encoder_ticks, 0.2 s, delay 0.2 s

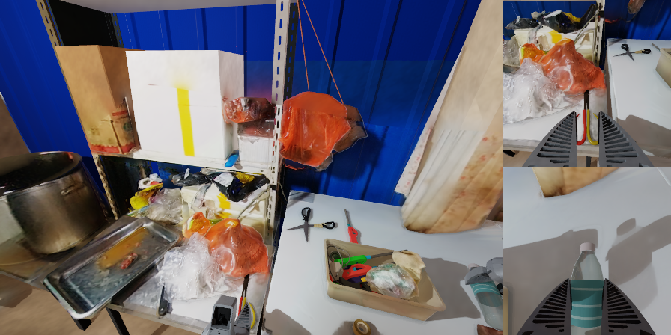R joints -67 -75 22 -73 92 -64 -18, 427 -704 67, 36 -20 -91, -50 -87 0, 57. L joints 99 3 29 -146 12 44 12, 378 47 70, 80 -14 -58, -17 -99 1, 37. Base. Camera 44 22 662, 90 -3 -44, -2 -100 1
1287,1191,2294,1220,3095,1316,1842,57,3175,2085,2373,384,2188,2550,2183,37,0,0,2048

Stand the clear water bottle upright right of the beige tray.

923,1485,2716,824,3020,1389,1705,49,3175,2085,2373,384,2188,2550,2183,38,0,0,2048
